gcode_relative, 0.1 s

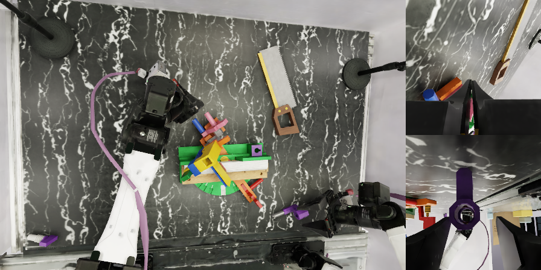R 158 -282 64, -20 49 -85, -94 -33 3, 58. L 509 77 76, 45 -57 -69, 43 -54 72, 0. Camera 458 179 723, -6 -18 -98, 2 -98 18

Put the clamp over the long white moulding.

T1 G91 G1 X-0.2 Y1.7 Z-2.5 A0.0 B0.0 C0.0 S57.7
